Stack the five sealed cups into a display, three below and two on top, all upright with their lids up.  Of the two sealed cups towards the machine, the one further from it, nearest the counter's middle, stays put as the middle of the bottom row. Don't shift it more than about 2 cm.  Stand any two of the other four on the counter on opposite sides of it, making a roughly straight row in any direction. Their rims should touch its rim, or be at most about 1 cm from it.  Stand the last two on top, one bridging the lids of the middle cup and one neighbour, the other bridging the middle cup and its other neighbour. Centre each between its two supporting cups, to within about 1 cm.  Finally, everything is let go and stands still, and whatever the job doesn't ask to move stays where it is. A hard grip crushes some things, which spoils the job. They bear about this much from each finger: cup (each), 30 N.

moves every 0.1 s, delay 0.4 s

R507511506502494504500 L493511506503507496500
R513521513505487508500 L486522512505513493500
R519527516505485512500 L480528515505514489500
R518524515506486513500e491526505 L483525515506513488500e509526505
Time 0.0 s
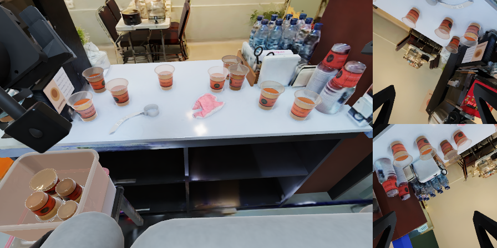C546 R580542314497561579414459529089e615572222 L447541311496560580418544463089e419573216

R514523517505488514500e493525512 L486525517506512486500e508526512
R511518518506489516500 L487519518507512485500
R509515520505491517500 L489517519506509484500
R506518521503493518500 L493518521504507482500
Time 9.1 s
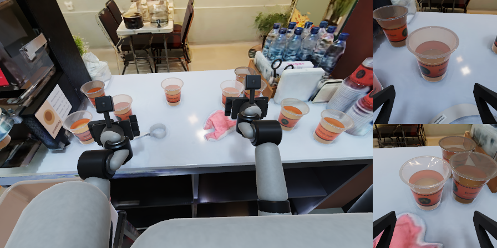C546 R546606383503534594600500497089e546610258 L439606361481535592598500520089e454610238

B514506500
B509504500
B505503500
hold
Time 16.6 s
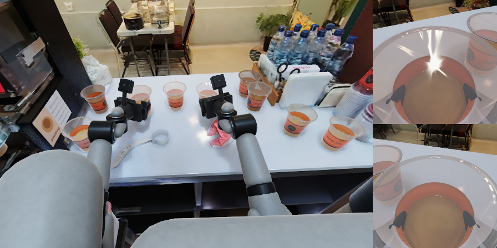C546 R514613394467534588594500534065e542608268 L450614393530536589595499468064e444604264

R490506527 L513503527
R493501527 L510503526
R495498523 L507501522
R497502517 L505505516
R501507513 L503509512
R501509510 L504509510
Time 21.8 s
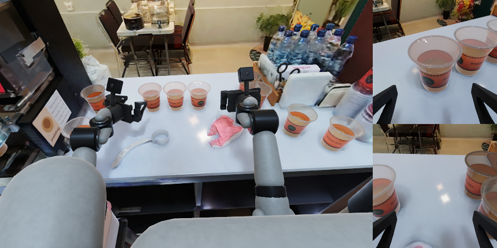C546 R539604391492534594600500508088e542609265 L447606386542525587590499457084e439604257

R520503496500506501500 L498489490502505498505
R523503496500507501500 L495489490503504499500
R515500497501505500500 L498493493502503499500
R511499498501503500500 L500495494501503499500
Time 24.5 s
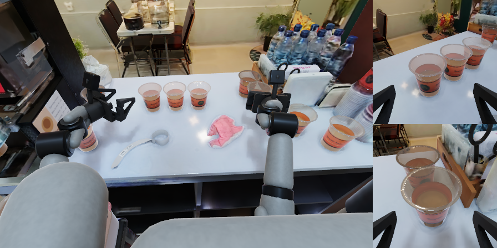C546 R565608389516535592599499483088e539609265 L442593377555515582583500444088e435603251

R499507511
R499507513
R500510513
R499506509
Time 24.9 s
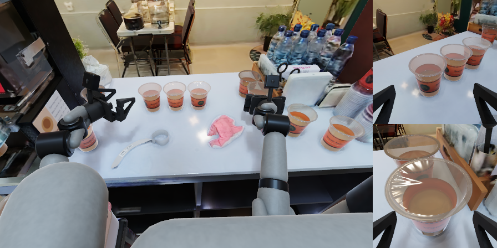C546 R566616396516535592598499483088e539608270 L442593377555515582583500444088e435603251

R499504507
R498504507
R499506508
R500505508
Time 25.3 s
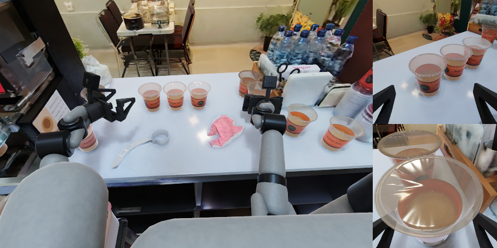C546 R567619400516535592599500483088e539606273 L442593377555515582583500444088e435603251

R499505508
R498504507
R498503504500499500495
R499501502501500500495
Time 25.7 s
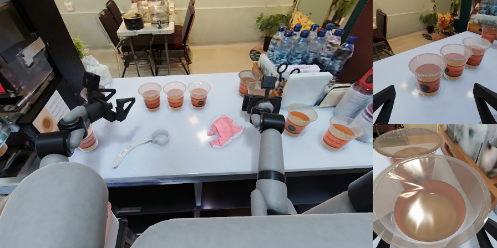C546 R567620402516535592599500483088e539605274 L442593377555515582583500444088e435603251

R499501501500500500491
R499503500499500500491
R499503500499500501491
R499502500499500501491
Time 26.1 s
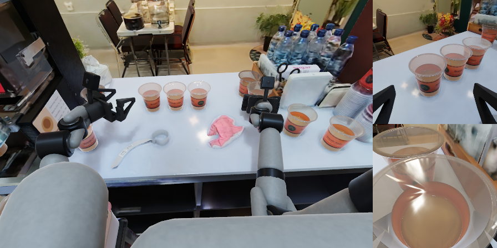C546 R567621404516534593599500483085e540605276 L442593377555515582583500444088e435603251

R499502500499500500491
R500502500499500500491
R500502500499500500491
R500502500500500500491
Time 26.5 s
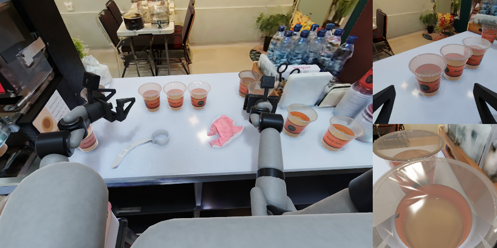C546 R567621404516533593599500483071e540605276 L442593377555515582583500444088e435603251

R500502500500500500495
R500502500500500500495
R500501500500500500495
R500500500500500500506
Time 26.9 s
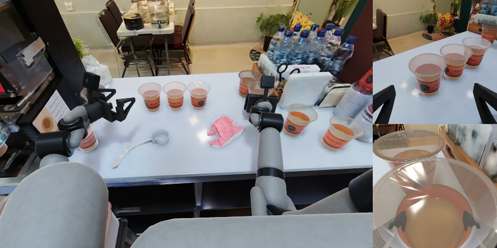C546 R567621404516534593599500483065e540605276 L442593377555515582583500444088e435603251

hold
hold
R500489497
R499479495
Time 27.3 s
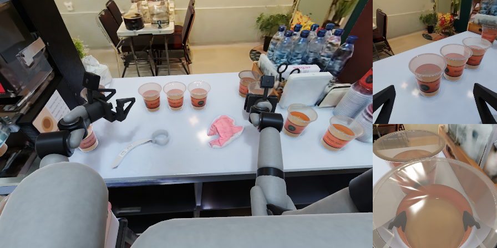C546 R567621405516534593599500483065e540605276 L442593377555515582583500444088e435603251

R495467493
R489459494
R482457496503498499500
R478464495502498499500
R470474496501497499500
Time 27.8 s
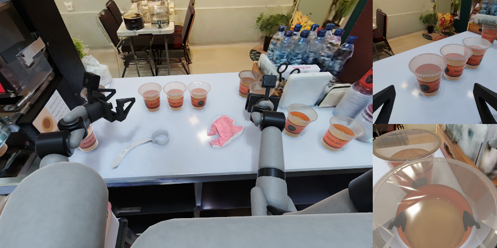C546 R567619402516537592598501482065e539605276 L442593377555515582583500444088e435603251

R469477497502498500500
R466480497502498500500
R467480497502498500500
R467480497502498500500
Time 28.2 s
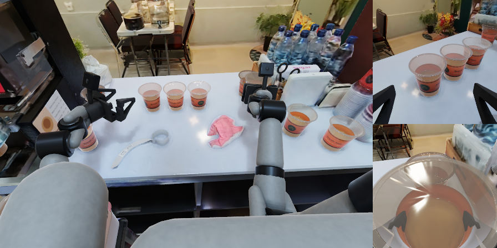C546 R559606401513536592599500486065e538605275 L442593377555515582583500444088e435603251

R467478497502498500500
R466478497502498501500
R467478497502498501500e480494501
R468479497502498500500e479493501
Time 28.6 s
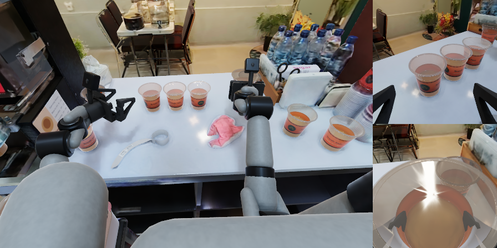C546 R545602399510536593599500489065e535604274 L442593377555515582583500444088e435603251

R465480498501497501500
R464484497501496501500
R465484497501496501500
R464486497501495501500
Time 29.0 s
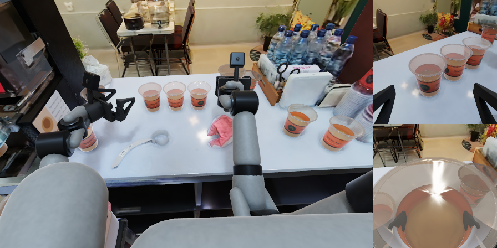C546 R532596398508535593600499492065e530603274 L442593377555515582583500444088e435603251

R464488498501495500500e485493500
R464489497501494500500e485494499
R462488497501493501500
R461492497501492501500
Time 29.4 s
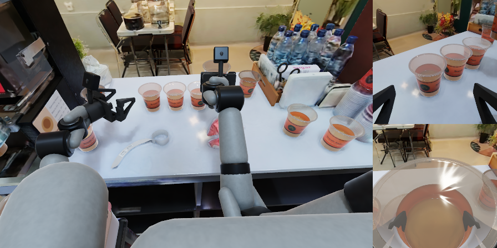C546 R518591397502535594600500498065e525601275 L442593377555515582583500444088e435603251

R462493497501491501500
R462493497501491501500
R462493498501490501500
R473491499502493501500
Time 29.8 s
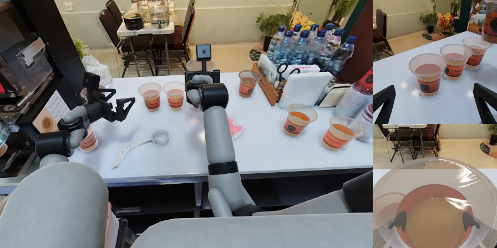C546 R504589395495535593600500506065e521599275 L442593377555515582583500444088e435603251

R479489500503494501500
R477490499503494501500
R473489499502493502500
R481490499502495502500
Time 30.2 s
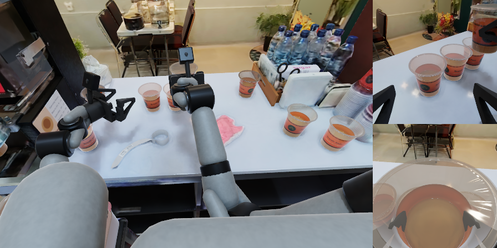C546 R490591394485537592599499517065e520598275 L442593377555515582583500444088e435603251

R485488500503496502500
R485488500503496501500
R485490500502495501500
R487489500502496501500
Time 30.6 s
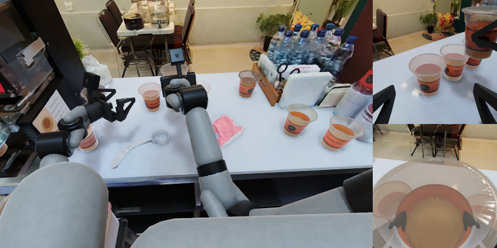C546 R483591393479537590597499523065e519597276 L442593377555515582583500444088e435603251

R488489500502497502500
R487490499502497502500
R488489500503497501500
R490489500503497501500
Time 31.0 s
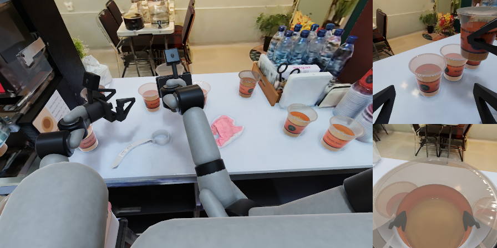C546 R480591393476537590596499526065e519597276 L442593377555515582583500444088e435603251

R494489500502498501500
R495489500502498501500
R495489500502498501500
R496490500
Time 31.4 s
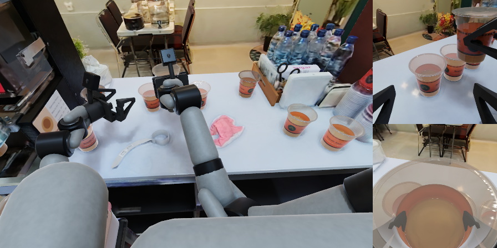C546 R477591393474537589596499529065e519596277 L442593377555515582583500444088e435603251

R496491500
R497494500
R498495500
R499496500
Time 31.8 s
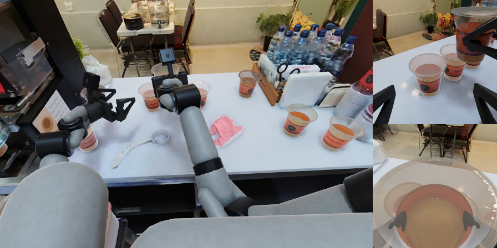C546 R476591393473536589596499530065e519596277 L442593377555515582583500444088e435603251

R500497500
R501498500
hold
hold
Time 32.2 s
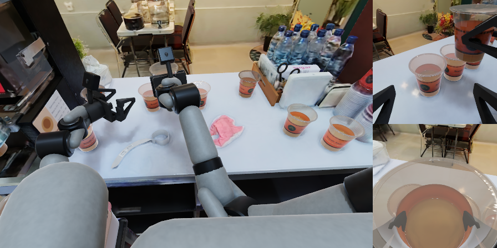C546 R475590393472536589595499531065e519596277 L442593377555515582583500444088e435603251

hold
hold
R496501510
R492503521
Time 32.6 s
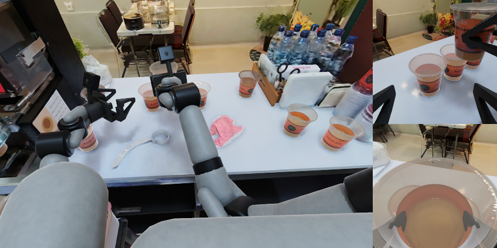C546 R475589393471535589595500531065e518596278 L442593377555515582583500444088e435603251

R490503529
R491504527
R492501522
R493503517
R495506513e506491514
R497509510e508494512
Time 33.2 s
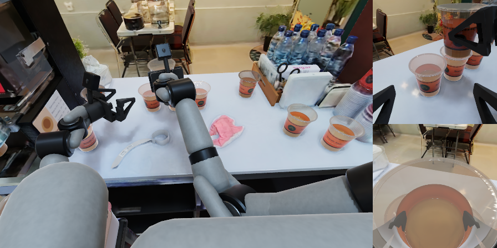C546 R472590400471535589595500531065e517592282 L442593377555515582583500444088e435603251

R501507510
R504509506
R504511502
R504510501
